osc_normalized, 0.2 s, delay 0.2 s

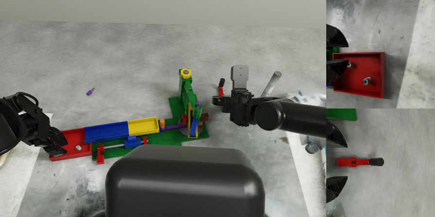R 600 -195 48, 70 2 -71, 2 -100 0, 53. L 354 358 86, 6 -25 -97, 98 21 0, 23. Camera -20 18 833, 59 2 -81, 4 -100 0

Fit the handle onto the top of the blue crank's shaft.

[0.057, 0.000, -0.026, 0.000, 0.000, 0.000, 0.20, 0.000, 0.000, 0.000, 0.000, 0.000, 0.000, 0.55]
